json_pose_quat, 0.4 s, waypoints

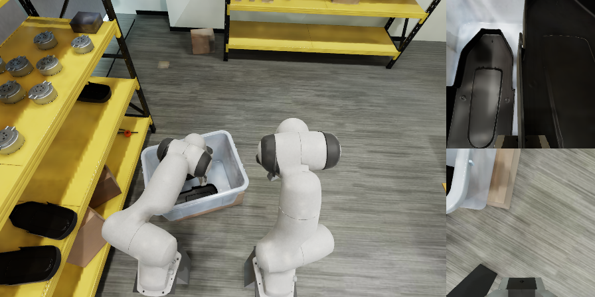R 422 -321 434, 0 0 -100, 51 -86 0, 0. L 522 156 178, -7 24 -97, 93 36 2, 5. Camera -164 -13 1559, 55 1 -84, 5 -100 2
{"right": {"position": [0.422, -0.321, 0.434], "rotation": [0.001, -0.965, -0.264, 0.001], "gripper": 0.000}, "left": {"position": [0.522, 0.156, 0.178], "rotation": [0.095, -0.561, -0.819, -0.080], "gripper": 0.005}}

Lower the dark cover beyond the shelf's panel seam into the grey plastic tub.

{"right": {"position": [0.422, -0.321, 0.435], "rotation": [0.000, -0.965, -0.263, 0.001]}, "left": {"position": [0.541, 0.148, 0.064], "rotation": [0.074, -0.558, -0.823, -0.081], "gripper": 0.000}}
